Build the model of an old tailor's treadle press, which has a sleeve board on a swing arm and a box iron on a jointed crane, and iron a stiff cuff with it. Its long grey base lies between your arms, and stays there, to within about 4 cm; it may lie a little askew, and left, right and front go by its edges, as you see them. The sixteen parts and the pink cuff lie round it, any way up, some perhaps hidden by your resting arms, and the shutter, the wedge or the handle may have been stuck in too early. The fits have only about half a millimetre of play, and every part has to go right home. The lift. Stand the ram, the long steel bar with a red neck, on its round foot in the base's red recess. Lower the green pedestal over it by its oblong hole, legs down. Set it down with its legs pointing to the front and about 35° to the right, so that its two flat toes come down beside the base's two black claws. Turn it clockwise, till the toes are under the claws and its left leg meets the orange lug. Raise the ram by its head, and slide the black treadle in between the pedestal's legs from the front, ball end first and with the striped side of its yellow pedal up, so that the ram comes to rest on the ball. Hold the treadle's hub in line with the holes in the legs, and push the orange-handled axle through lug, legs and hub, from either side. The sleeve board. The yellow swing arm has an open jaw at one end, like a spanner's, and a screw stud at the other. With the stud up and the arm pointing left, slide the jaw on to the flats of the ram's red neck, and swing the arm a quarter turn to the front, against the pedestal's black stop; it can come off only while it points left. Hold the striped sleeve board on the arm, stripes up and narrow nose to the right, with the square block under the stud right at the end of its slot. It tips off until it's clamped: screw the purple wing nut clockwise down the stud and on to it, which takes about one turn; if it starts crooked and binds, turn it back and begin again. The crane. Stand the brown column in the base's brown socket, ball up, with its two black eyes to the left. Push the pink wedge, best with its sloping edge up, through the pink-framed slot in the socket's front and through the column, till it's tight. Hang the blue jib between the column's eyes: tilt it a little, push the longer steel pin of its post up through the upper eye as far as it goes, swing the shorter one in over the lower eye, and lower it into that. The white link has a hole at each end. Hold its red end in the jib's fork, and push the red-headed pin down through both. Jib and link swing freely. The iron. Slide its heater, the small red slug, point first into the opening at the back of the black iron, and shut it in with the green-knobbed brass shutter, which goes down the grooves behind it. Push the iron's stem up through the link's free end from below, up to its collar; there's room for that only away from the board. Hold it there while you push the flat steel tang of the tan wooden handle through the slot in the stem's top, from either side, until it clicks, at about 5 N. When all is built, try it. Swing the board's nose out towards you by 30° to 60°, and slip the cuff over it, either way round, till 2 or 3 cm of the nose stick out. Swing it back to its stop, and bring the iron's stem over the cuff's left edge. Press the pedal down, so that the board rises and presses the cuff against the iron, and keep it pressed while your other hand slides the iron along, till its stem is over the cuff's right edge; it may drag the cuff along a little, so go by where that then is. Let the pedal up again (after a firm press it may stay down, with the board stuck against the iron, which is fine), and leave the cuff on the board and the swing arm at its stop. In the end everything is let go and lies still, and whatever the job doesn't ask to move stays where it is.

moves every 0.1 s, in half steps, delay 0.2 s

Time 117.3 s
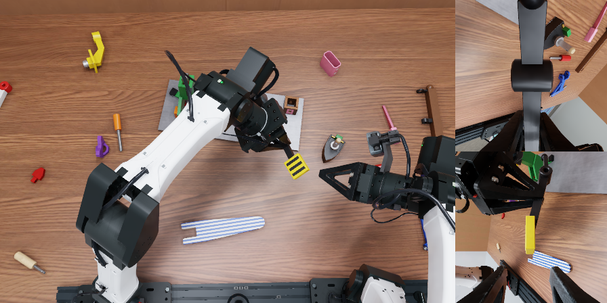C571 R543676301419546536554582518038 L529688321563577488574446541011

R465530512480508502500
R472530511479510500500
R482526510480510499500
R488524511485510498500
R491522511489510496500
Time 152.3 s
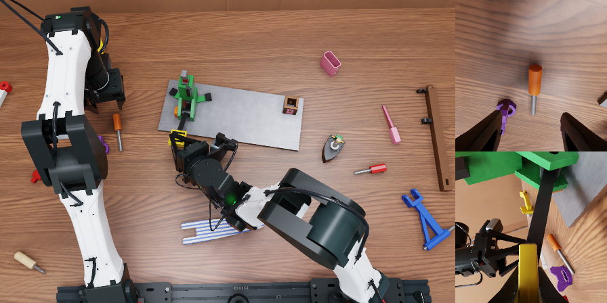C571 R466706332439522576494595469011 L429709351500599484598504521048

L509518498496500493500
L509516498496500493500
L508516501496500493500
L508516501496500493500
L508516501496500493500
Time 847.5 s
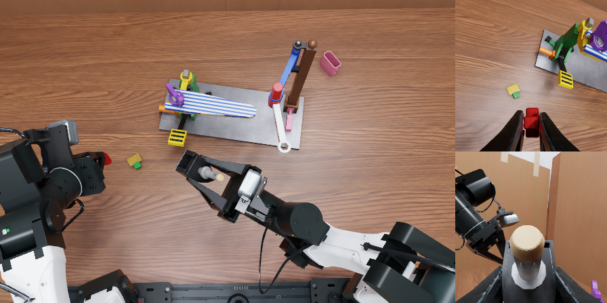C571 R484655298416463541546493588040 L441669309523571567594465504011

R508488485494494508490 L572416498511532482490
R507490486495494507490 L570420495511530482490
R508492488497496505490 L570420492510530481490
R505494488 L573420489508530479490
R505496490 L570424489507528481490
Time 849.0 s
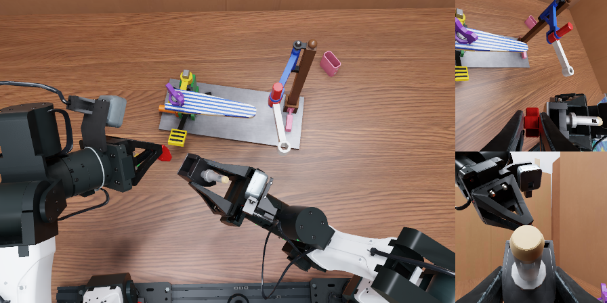C571 R485653295417461539543499590040 L471643303567558547573441467011

L526480493505504493490
L524484495506502495490
L521492490
L515498490
L509500495
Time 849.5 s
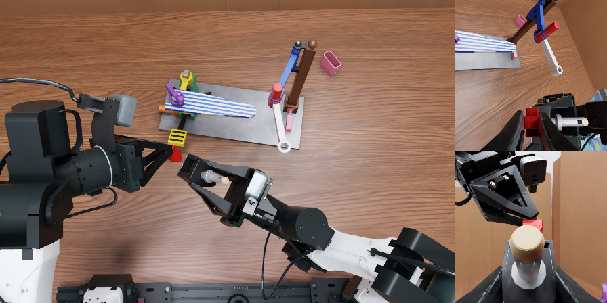C571 R485653295417461539543499590040 L476641302571554544570439463011

L504498499
hold
hold
hold
L504498499
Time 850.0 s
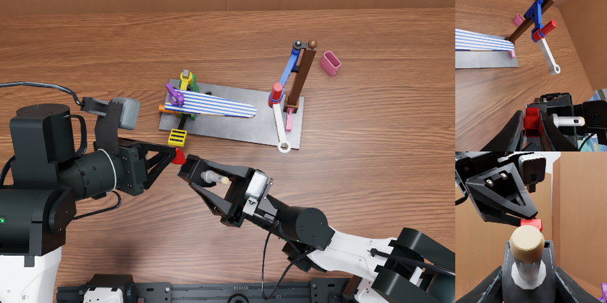C571 R485653295417461539543499590040 L477641301571554544570438464011

hold
hold
hold
hold
L503502497
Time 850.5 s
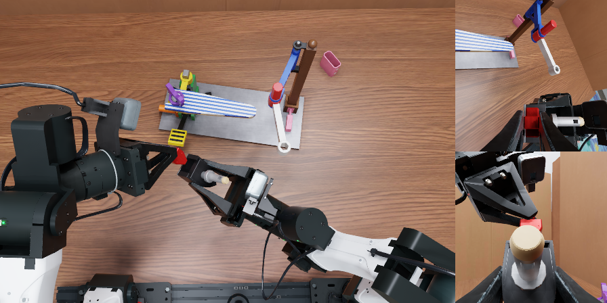C571 R485653295417461539543499590040 L477641301571554545570438464011

L506506495498502501490
L509510492
L509510492500500503490
L505508496
hold
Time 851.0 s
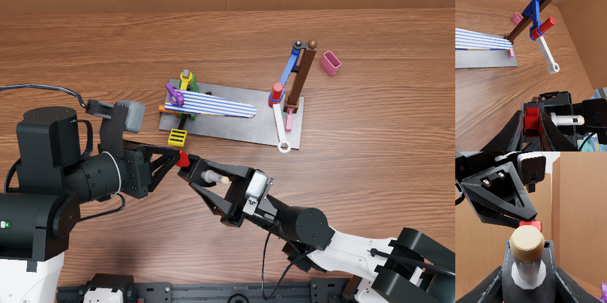C571 R485653295417461539543499590040 L479642300571555544570439463011

hold
hold
hold
hold
L498504501
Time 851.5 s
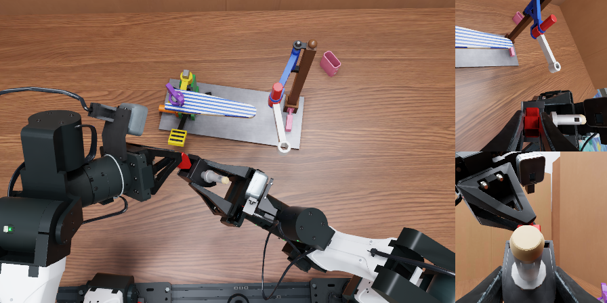C571 R485653295417461539543499590040 L479643300570555545571439463011

L497506503
L497506503
hold
hold
hold
hold
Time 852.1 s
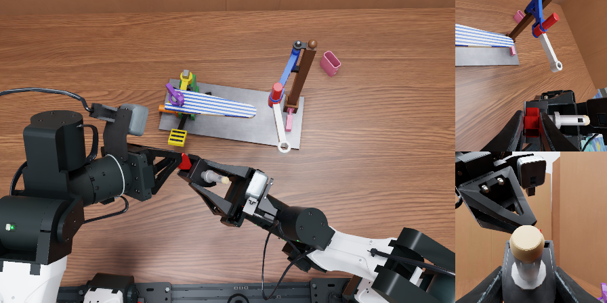C571 R485653295417461539543499590040 L479644300570555544571439464011

L502502499
L505506496
L506510495
L509514495
L509516495
L509516495
L509514495
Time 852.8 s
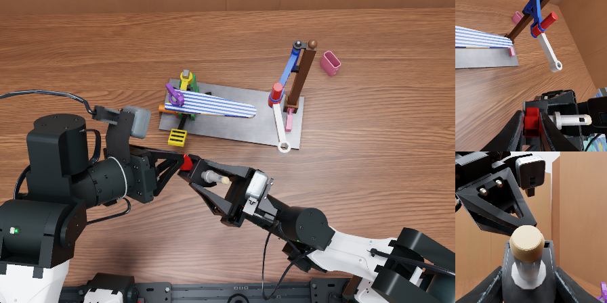C571 R485653295417461539543499590040 L480645300571554545570440462011

R499496498 L509516495496496501490
R499496498 L510520494493498501490
L510520494493498501490
R499496498 L508518493493498501490
R499496498 L505514496493498501490
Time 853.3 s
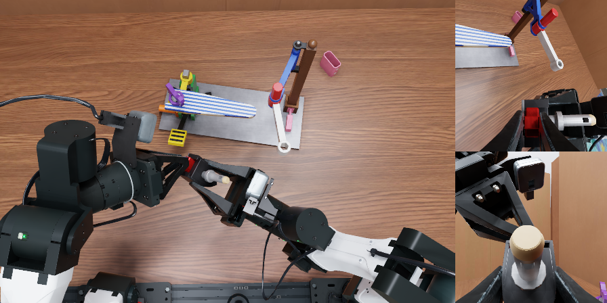C571 R486653295417461540544499590040 L481647299571554546570441461011

R499496498 L503510497494498500490
R499496498 L503510497
R499496498 L503510497
R500496500 L503510497493500501490
R500496500 L503510497493500501490
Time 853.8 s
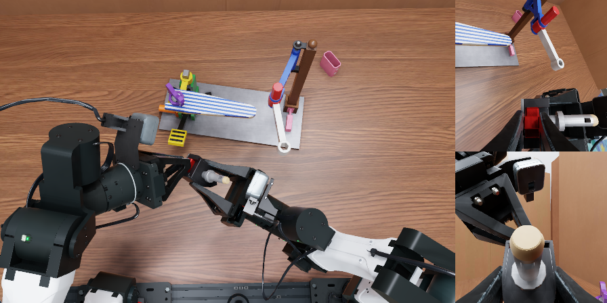C571 R486653295417461540544499590040 L482648299571554546571440462011

R500496500 L503508497493500501490
R500496500 L503508497
R500496500 L502508496
R500496500 L502508496
R500496500 L502508496
R500496500 L503508497
R500496500 L503508497
R500496500 L502508496
R500496500 L502508496
R500496500 L502508496
R500496500 L502508496
R499496498 L503508497
R499496498 L503508497
R500496500 L502506496
R500496500 L502506496
R499496498 L502506496
R499496498 L503506495
L503506495
R500496500 L502506496
R500496500 L500500500500500500490
R500496500
R499496498
R499496498
R500496500 L503508500493500501490
R500496500 L506514498490500501490
L505510496493500501490
R499496498 L505508496493500501490
R499496498 L503508495493500501490
R500496500 L503508495493500501490
R500496500 L506508495493500501490
R500496500 L506508495493500501490
R499494498 L505508493492500499490
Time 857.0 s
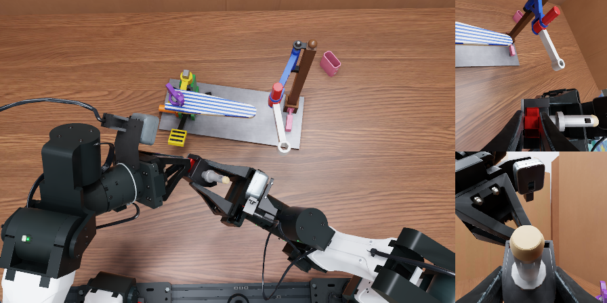C571 R486653296417461540544499590040 L482648299570554546571441462011

R499494498 L505506493493502498490
R499494498 L505506493493502498490
R500494500 L505506493493502498490
R500494500 L505506493493502498490
R500494500 L505506493493502498490
R499494498 L505506493493502498490
R499494498 L505506493494502500490
R499494498 L505508496493502498490
R500494500 L504510499493502498490
R500494500 L505510496493502498490
R500494500 L505510496493502498490
R499494498 L505510496493502498490
R499494498 L505510496493502498490
R500494500 L505510496493502498490
R500494500 L505510496493502498490
R500494500 L505510496493502498490
R499494498 L505510496493502498490
R500494497 L505510496492504499490
R499494498 L505510496489504499490
R500494500 L505510496489504499490
R502492499 L505506496493504498490
R502492499 L505506496494504500490
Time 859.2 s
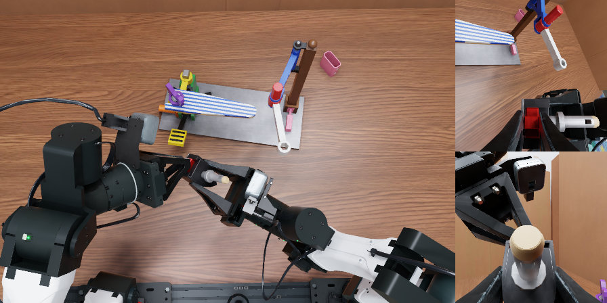C571 R485654296417462540544500590040 L482648299569556546572440464011

R502492499 L505506496496504498490
R502492499 L505504496496504498490
R500490497 L505506496493504498490
R500492497 L505506493493504498490
R502492499 L505506496496504498490
R502490499 L503508495493504498490
R502490499 L501512492490504498490
R500492497 L502512493492504497490
R502490499 L503510495493504498490
R503490500 L503510495493504498490
R503490500 L503510495493504498490
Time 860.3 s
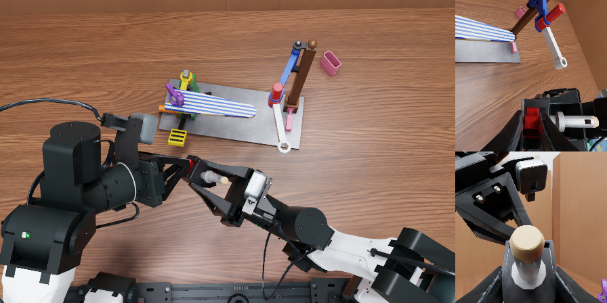C571 R485654295416462539543499590040 L481649299570556545571439465011

R503490500 L505510496494504500490
R503490500 L505510496494504500490
R503490500 L505510496494504500490
R504490502 L505510496494504500490
R503490500 L502508499497502500490
R503490500 L500506500502500499490
R503490500 L502510499
R503490500 L503512497
R503490500 L503512497
R503490500 L503512497
R503490500 L503512497
R502490499 L503512497
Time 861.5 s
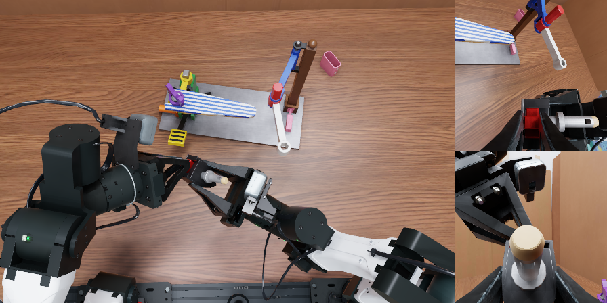C571 R485654295416462539543499590040 L481649299570555546571439464011

R502490499 L503512497
R502490499 L503512497
R502490499 L503512497
R502490499 L503512497
R502490499 L500512500
R502490499 L497512503
R502490499 L498514501
R502490499 L501516502
R502490499 L501516502
R502492499 L500516500
R502492499 L500516500
R502492499 L500516500
R502492499 L500516500
R502492499 L500516500
R502492499 L500516500
R502492499 L500516500
R502492499 L497516503
R502490499 L493514504
R503492497 L495516504
R503492497 L497518503
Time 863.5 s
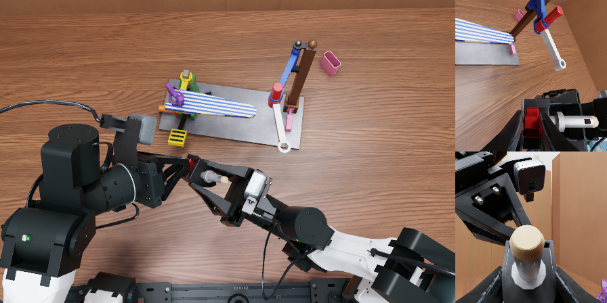C571 R485654296416462540543499590040 L481648299570554546570439464011

R503494497 L498520501
R503494497 L498520501495500504490
R503494497 L497520503
R503494497 L497520503
R503494497 L498520501
R503494497 L498520501
R503494497 L497520503
R503494497 L497520503
R503494497 L495518504495500504490
R503494497 L491518505495502504490
R503494497 L491520505495500504490
R505492496 L495518504
R505492496 L495518504
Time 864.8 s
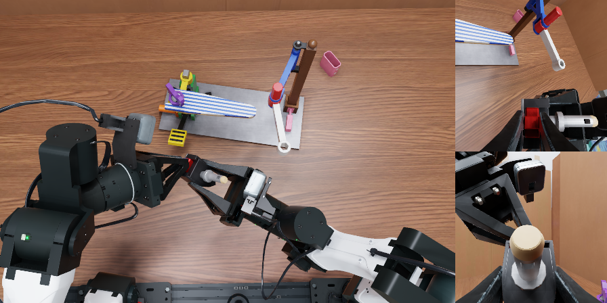C571 R485654296416463540543499590040 L481649299571554545570438464011

R506492498 L494518505497498505490
R505492496 L494518505497498505490
R505492496 L494518505497498505490
R506492498 L494518505497498505490
R506492498 L494518505497498505490
R505492496 L494518505
R505490496 L495518504
R505490496 L491518505
R505490496 L488520508
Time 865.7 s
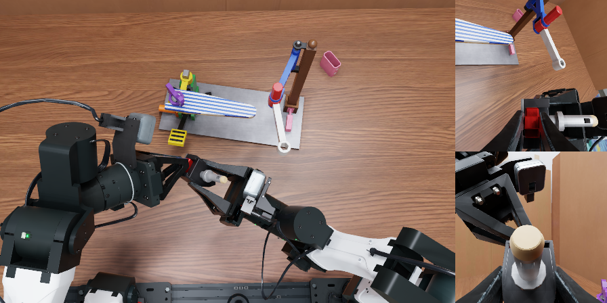C571 R485654296416463540543499590040 L481649299571554545570438463011

R505490496 L490522506
R505490496 L491522505495498504490
R506490498 L491522505495498504490
R507488496 L494520505495498504490
R507488496 L494520505495498504490
R507488496 L492520507495496504490
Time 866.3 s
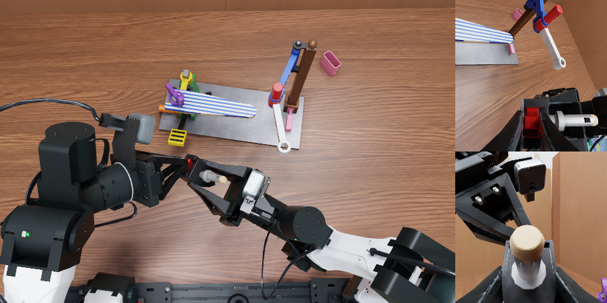C571 R485654296416463540543499590040 L481649299572553545569438463011

R507488496 L492520507495496504490
R507488496 L492520507495496504490
R507486496504500505490 L492520507495496504490
R507486496504500505490 L492520507495496504490
R507486496504500505490 L491504505495496504490
R507488496504500505490 L488488505494496502490
R507486496504500505490 L490486506
R507486496502500506490 L491486508
R507486499502502506490 L492488507504496502490
R507486499502502506490 L492488507505496503490
R507486499502502506490 L492488507505496503490
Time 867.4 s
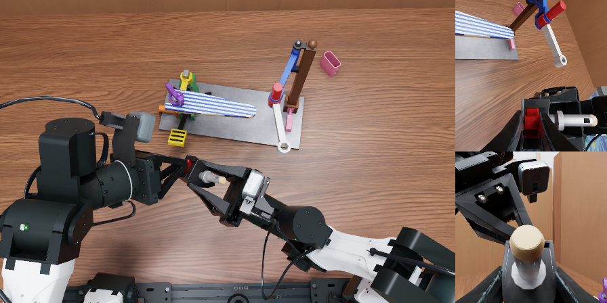C571 R484655295415464539542499591040 L481650299572556542569437466011

R507486499502502506490 L492488507505496503490
R507486499502502506490 L491488508505496503490
R507486499502502506490 L491488508505496503490
R507488499502502506490 L492490507505496503490
R507488499 L492490507505496503490
R507488499 L492490507505496503490
R507488499 L492490507505496503490
R507488499 L492490507504496502490
R507488499 L492490507504496502490
R507488499 L492490507504496502490
R507488499 L492490507505496503490
R507488499 L492490507505496503490
R507488499 L491490505504496502490
R506488498 L493490504504498502490
R506488498 L493490504504498502490
R507490499 L494490505507496502490
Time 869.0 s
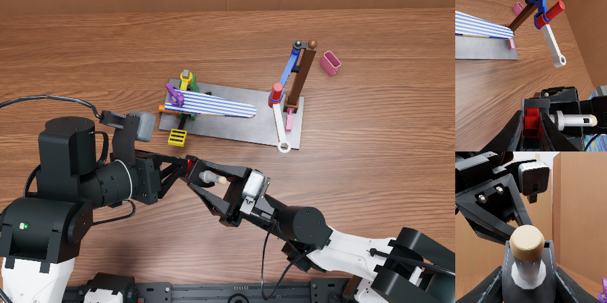C571 R484654295416463539543499590040 L481649299572556541569436466011

R507490499 L492492507507496502490
R507490499 L492492507505496503490
R506490498 L492494507505496503490
R506490498 L492492507505496503490
R506490498 L494496502507496502490
R506490498 L499498498506496500490
R506490498 L498500501504496502490
R506490498 L497504503
R506490498 L495504504503496503490
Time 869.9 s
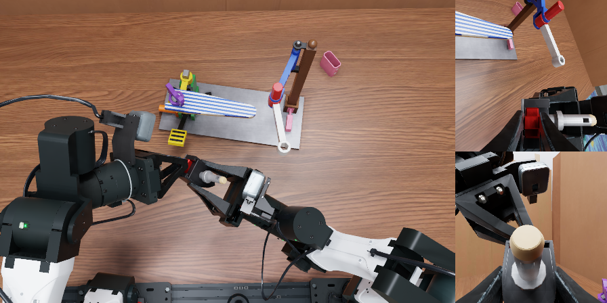C571 R485654295416463540543499590040 L481649299572555541569436465011

R505492496 L495504504
R505492496 L495504504503496503490
R506492498 L495504504503496503490
R506492498 L495504504503496503490
R505492496 L495504504
R505492496 L495504504
R505492496 L495504504
R505492496 L497504503
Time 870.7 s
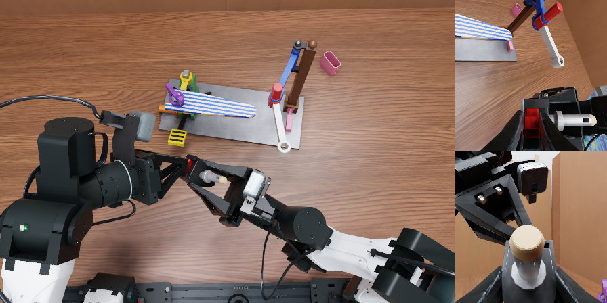C571 R485654296416463540543499590040 L481649299572555542569437465011

R505492496 L497504503
R505492496 L496504501
R506492498 L496504501
R506492498 L497504503
R505492496 L497504503
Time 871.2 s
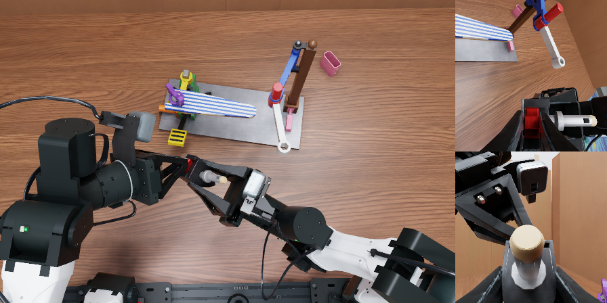C571 R485654296416463540543499590040 L481649299572555543569437465011

R503492495 L496504501
R505492496 L497504503
R505492496 L497504503
R505492496 L496504501
R505492496 L496504501
R505492496 L497504503
R505492496 L497504503
R505492496 L496504501
R506492498 L497504503
R506492498 L498504501
R505492496 L500506500
R503492495 L500506500
R505492496 L498506501
R505492496 L498506501
R505492496 L498506501
R505492496 L500504500
R505492496 L500504500
R505492496 L499504498
R503492495 L500504500
R503492495 L498506501
R505492496 L498506501
R505492496 L500504500
R505492496 L499504498
R505492496 L499504498
R505492496 L500504500
R505492496 L498504501
R505492496 L498506501
R503492495 L499504498
R503492495 L499504498
R505492496 L500504500
R505492496 L498506501
R505492496 L498506501
R503492495 L500504500
R503492495 L499504498
R505492496 L499504498
R505492496 L498504501
R505492496 L498506501
R505492496 L500506500
R505492496 L500504500
R505492496 L500506500
R505492496 L500506500
R503492495 L500506500
R503492495 L500506500
R503492495 L500506500
R505492496 L500504500
R505492496
R505492496
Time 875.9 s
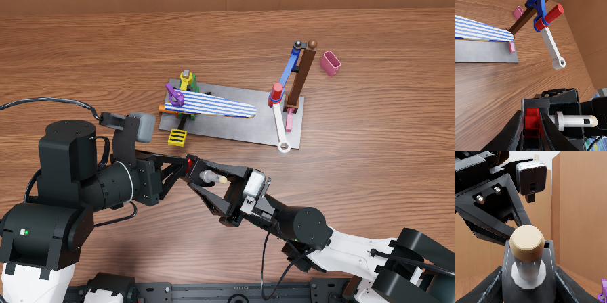C571 R485654295416463540543500590040 L481649299571555544570437465011

R505492496 L499504498
R505492496 L498504501
R505492496 L498504501
R505492496
R505492496
R505492496
R505492496
R505492496
R505490496
R505490496
R505490496
R505490496 L498504501498498501490
R505490496 L498504501
R505490496 L498504501
R503488497
R503488497
R503488497
R503488497
R504488499
R504488499
R503488497
R503488497 L498504501
R503488497 L498504501
R503488497 L498504501
R503488497 L498504501
R504486499504500505490 L498504501
R504486499504500505490 L498504501
R503486497504500505490
R502486496504500505490
R503486497504500505490
R503486497504500505490
R503486497504500505490 L498504501
R503486497504500505490 L498504501
R503486497504500505490 L498504501
R503486497504500505490 L498504501
R503486497504500505490 L498504501
R503486497504500505490 L498504501
R503486497504500505490 L498504501
R503486497504500505490 L498504501
R503486497504500505490 L498504501
R503486497504500505490 L498504501
R503488497 L500508497496500501490
R503486497504500505490 L503512495
R503488497 L503512495
R503486497504500505490 L503510495
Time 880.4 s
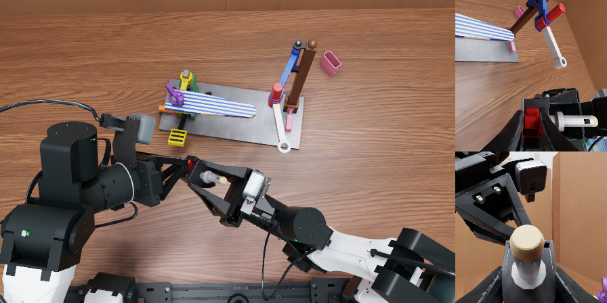C571 R485655295416464540543500590040 L481650299571555545570438466011

R505486496504500505490 L505510496493502498490
R506486498504500505490 L505510496493502498490
R506486498504500505490 L505510496493502498490
R505486496504500505490 L505510496493502498490
R505486496504500505490 L505510496494502500490
R505486496504500505490 L505510496494502500490
R505486496504500505490 L503510495493504498490
R505486496504500505490 L505512493492504497490
R505486496504500505490 L505510493492504497490
R505486496504500505490 L505512493492504497490
R505486496504500505490 L505512493492504497490
R505486496504500505490 L505510493492504497490
R505486496504500505490 L505512493492504497490
R503486497504500505490 L505510493492504497490
R504486499504500505490 L505510493492504497490
